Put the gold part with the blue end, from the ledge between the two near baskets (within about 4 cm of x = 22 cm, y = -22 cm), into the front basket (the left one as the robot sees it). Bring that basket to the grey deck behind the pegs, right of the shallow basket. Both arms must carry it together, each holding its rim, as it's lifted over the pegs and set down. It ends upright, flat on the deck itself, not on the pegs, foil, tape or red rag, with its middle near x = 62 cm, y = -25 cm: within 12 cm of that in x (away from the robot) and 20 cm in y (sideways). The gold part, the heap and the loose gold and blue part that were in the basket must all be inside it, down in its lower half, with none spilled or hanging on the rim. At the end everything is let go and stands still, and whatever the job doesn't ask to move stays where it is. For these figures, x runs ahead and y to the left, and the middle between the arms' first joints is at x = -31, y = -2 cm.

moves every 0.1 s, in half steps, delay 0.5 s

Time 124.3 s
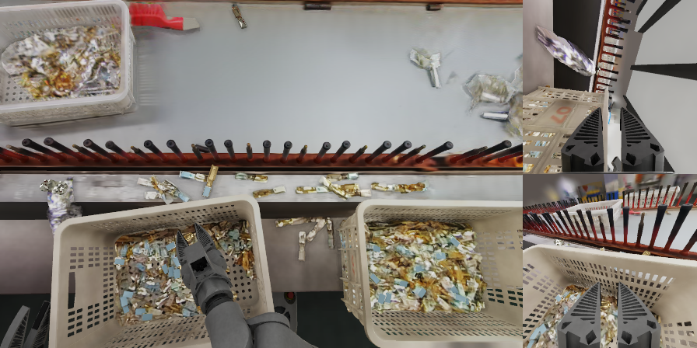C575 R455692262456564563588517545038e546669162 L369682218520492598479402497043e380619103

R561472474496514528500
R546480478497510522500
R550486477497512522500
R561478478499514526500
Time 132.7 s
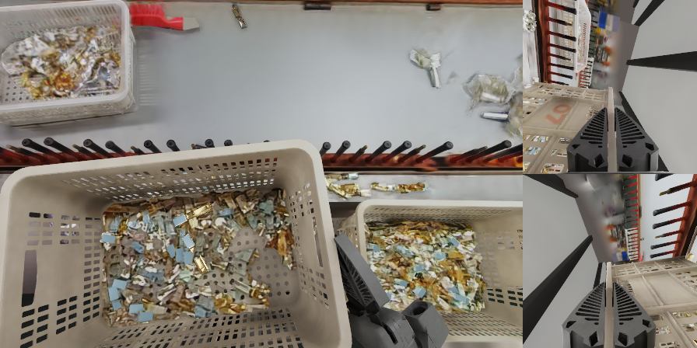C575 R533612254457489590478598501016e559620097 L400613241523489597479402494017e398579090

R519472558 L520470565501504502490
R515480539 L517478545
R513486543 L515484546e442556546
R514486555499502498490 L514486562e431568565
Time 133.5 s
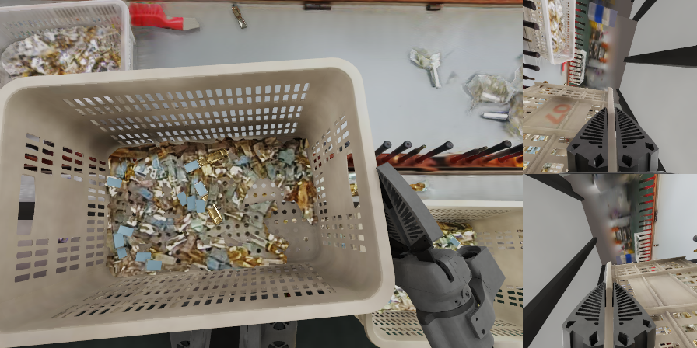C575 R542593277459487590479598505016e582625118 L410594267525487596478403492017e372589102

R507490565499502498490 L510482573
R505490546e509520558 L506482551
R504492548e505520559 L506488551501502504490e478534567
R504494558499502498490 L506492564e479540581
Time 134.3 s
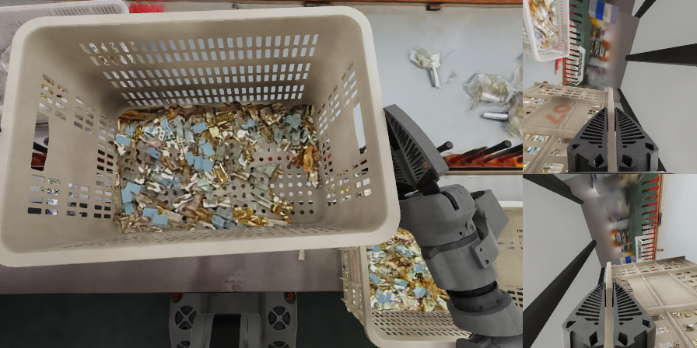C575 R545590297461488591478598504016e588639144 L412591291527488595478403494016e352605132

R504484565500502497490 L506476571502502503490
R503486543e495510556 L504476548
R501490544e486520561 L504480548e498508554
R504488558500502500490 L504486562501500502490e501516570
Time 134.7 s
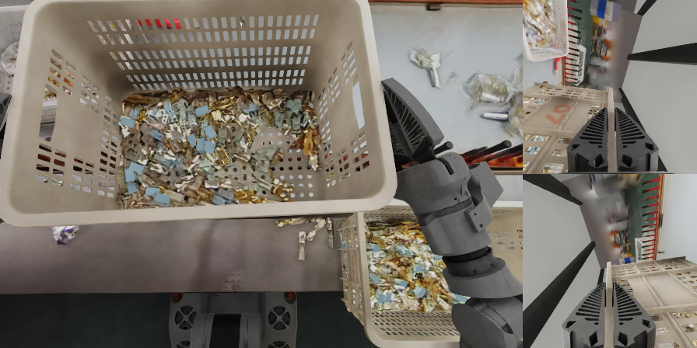C575 R546590308462489592479598503016e590640155 L413591303529490595478402496016e348609146

R504482565 L505474569502502503490
R502480542e487510555 L503466543504502505490
R504484542500500497490e476520561 L507472545e504504552
R508488557 L512484562e507506568
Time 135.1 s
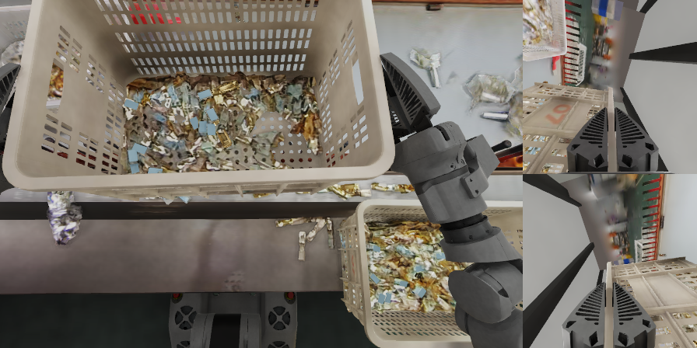C575 R547590319464491593479598502015e590641167 L414590315530491595478402498016e347610159

R508482564500502500490 L509474568
R502478539e474512555 L503462543505500504490
R505484539e460524560 L506468544e512518549
R508498557 L512486559e520538565
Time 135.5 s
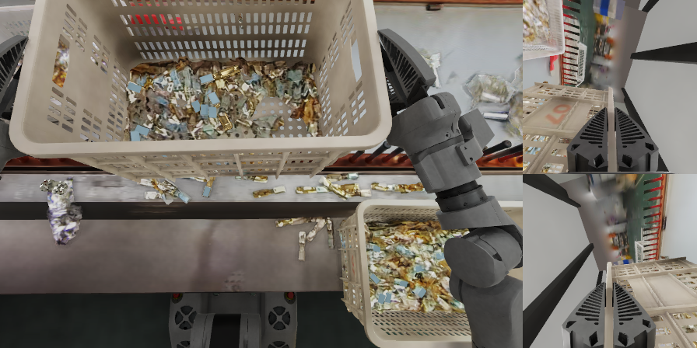C575 R547590329464492593479598501015e589641178 L414590327530493595478402499016e347611171

R511496564 L515484569503502500490
R507486540e471504547 L510468543506502501490
R509496538502502499490e462510546 L512476542506502501490e527542545
R512514552 L515500556e538558557
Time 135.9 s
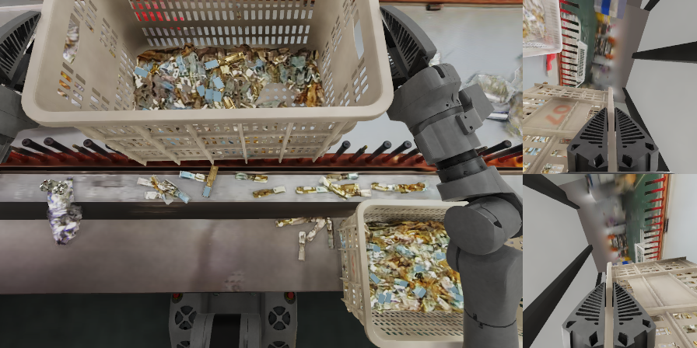C575 R549589340465493594480598500015e585642189 L416591338531494595479402500016e348611183

R517520562 L521514567
R510506540 L514496542
R509512536e476500531 L512500536503502500490
R513532543e470502533 L515520546e536532538
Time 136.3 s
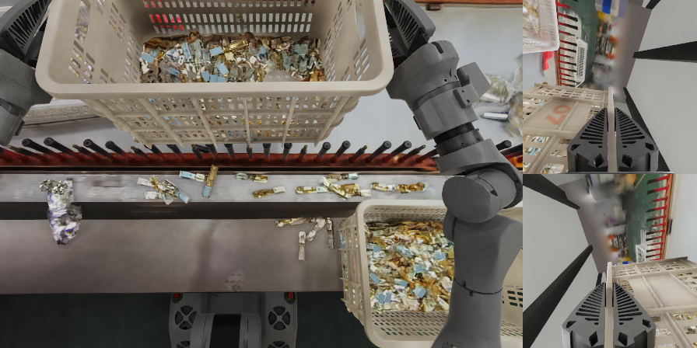C575 R551590350466492594479598500015e580643199 L418591349532494595479402501016e352616195

R516546551498502501490 L520534555e543538543
R510522533 L515518533
R511530527 L513524528
R511546532 L515540533504502502490
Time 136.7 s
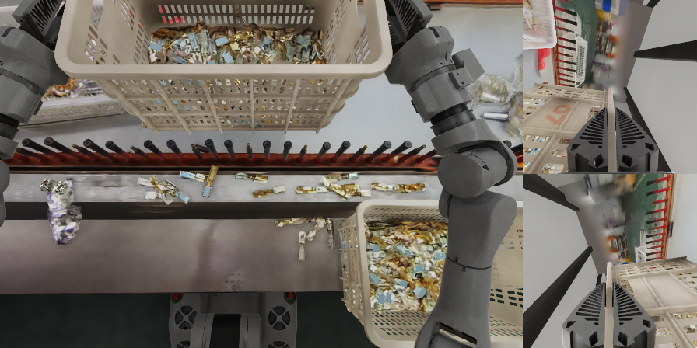C575 R554594360466493594479598500015e576643206 L421595360532494594478402501016e358623204

R514564535 L516558538
R509534521 L510528523
R507538515 L511530517
R507554520502502499490 L510546520
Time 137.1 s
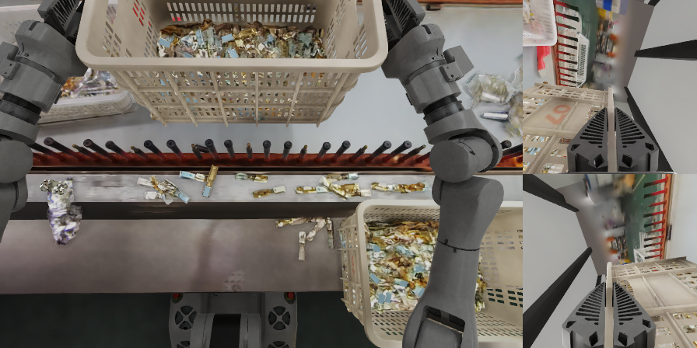C575 R557601367467493594479598500015e572643211 L424601368533494594479402501016e364627210

R508574524 L511566522
R504542515 L508536514e520518507
R504540509 L507534510e519520505
R502556509 L507552510
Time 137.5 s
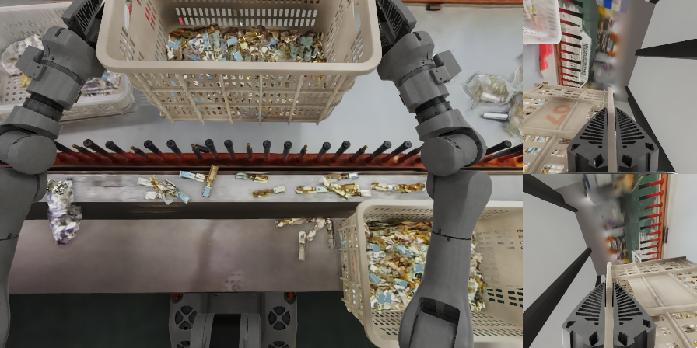C575 R559610372467493594479598500015e570642214 L426611374534493594479402501016e367629214

R503572510 L507570510
R502546509 L505544506
R499536506 L502532503
R500534503 L502530503
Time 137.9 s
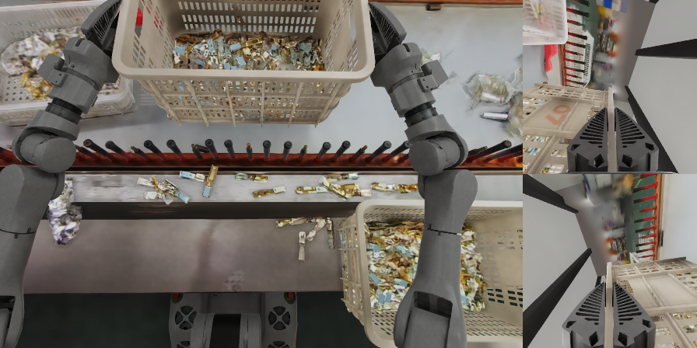C575 R561621375468492594479598501015e567643215 L428621377534493594479402500016e371632216

R500536503 L502532503
R498528504 L501524502
R498520504 L501518502
R500518503 L503514500
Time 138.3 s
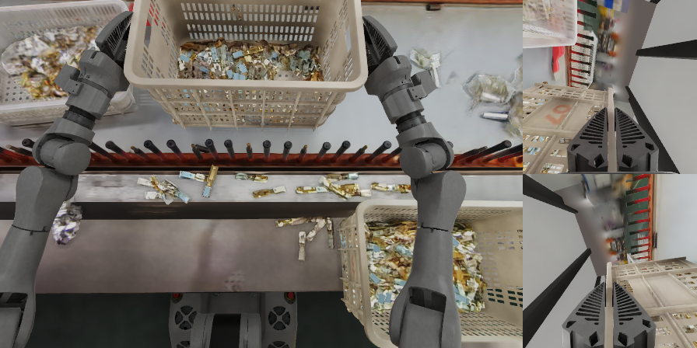C575 R561631376468492594479598501015e566643217 L428631379534493594479402500016e373634216

R498516501 L503512500
R497514502 L501512502
R497512502 L501510502
R498512501 L503508500
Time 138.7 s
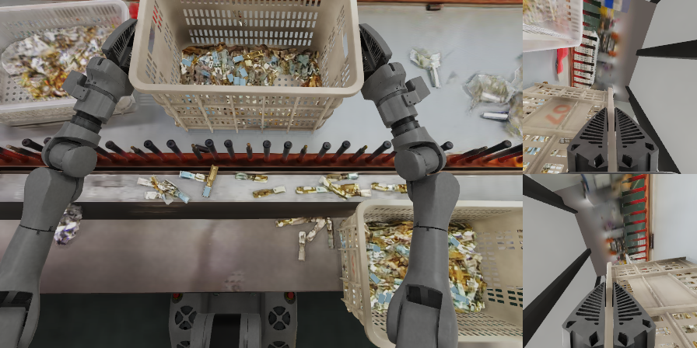C575 R562637377468492594479598501015e565643218 L428637379534493594479402500016e374635217

R498514501 L503512500
R497516502 L500514500
R497512502 L500514500
R497512502 L501512502
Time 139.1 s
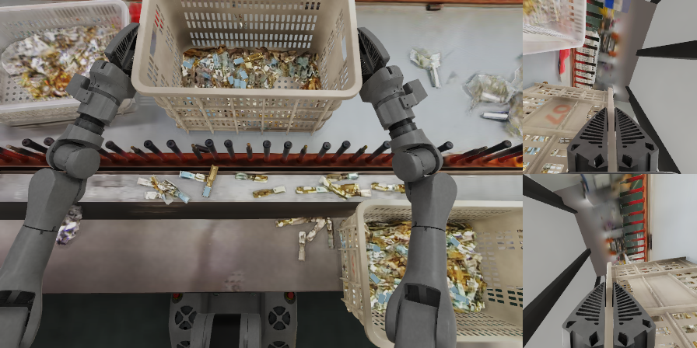C575 R562639377468492594479598501015e564643218 L428640379534493594479402500016e375636217

R497512502 L501512502
R497512502 L501512502
R497512502 L500512500
R498510501 L502510499
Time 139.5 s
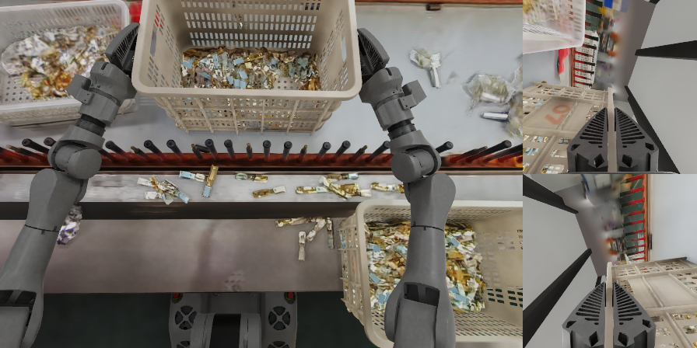C575 R562640377468491594478598502015e564642218 L429639379534492594478402499016e375636217

R498510501 L502510499
R497508500 L502510499
R499508498 L502510499
R499508498 L502510499
R500504500497500500530 L500506500498502501529
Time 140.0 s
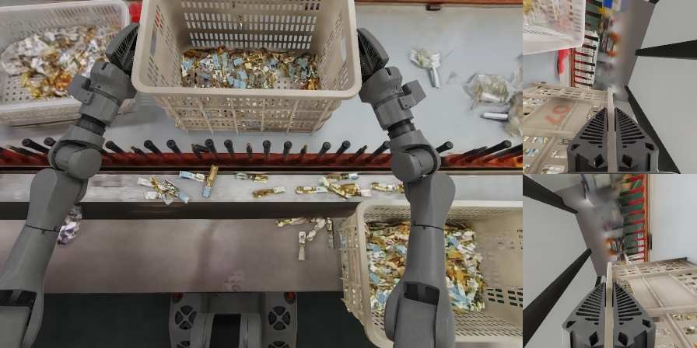C575 R562640377468491594479598502015e563642219 L428640379534492594479402499016e376636217

R503500500497500500530 L497502500498502501529
R514500495499500498525 L489502496498500501525
R524500489500502500507 L481504492497500500506
R545496480500502500508 L463502481497500500507
R559490472498502501506 L449498473498500501506
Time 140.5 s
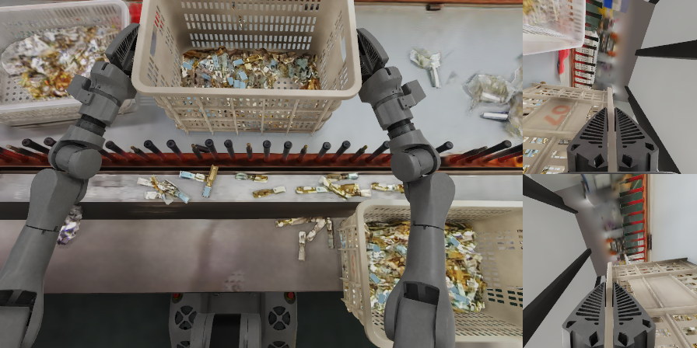C575 R561641377468492594479598501018e564642219 L428640379534492594479402499019e375636217

R557466462498502501513 L454476462497500502513
R543444454500502500512 L464454457496500501511
R533444457499502498514 L471448459498498501514
R527452462498502497510 L478458464497498502510e478502461
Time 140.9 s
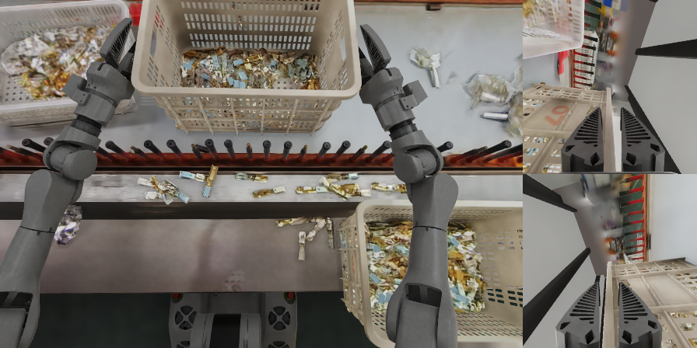C575 R562640375467492594480598501045e565642217 L426639378535492593479402499046e373635215

R521466474499504498508 L483474475496498501508e488506471
R518480484e505508484 L491490484
R514494492 L495504494
R509502498 L493506500
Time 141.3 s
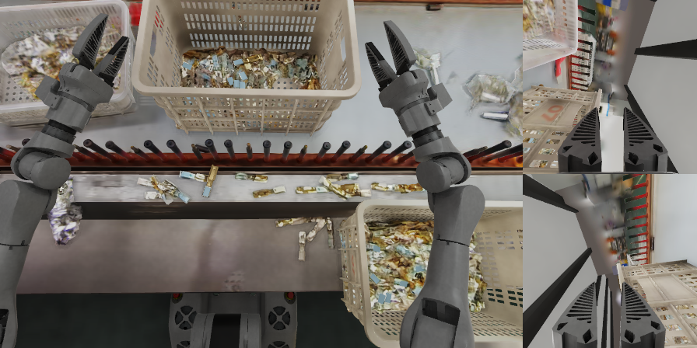C575 R570631368467492594479598501060e571643211 L419629370535491593479402499060e366634208

R511504502 L491508502
R513502500 L491508502
R511502502 L492508503
R508502501 L492508503
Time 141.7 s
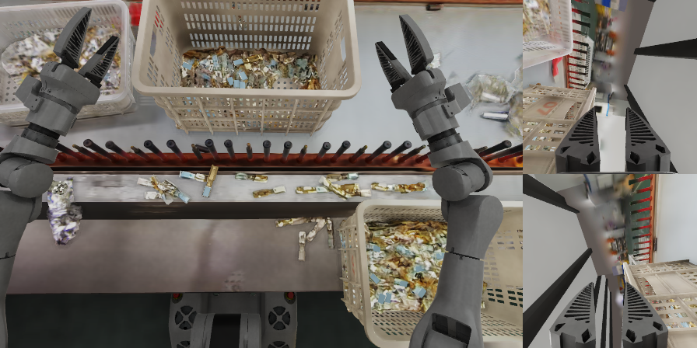C575 R572623363467492594480598501069e575644206 L417623365535492593480402499069e364634203

R506500501 L494506502
R503500500 L496504501
L496502501
hold
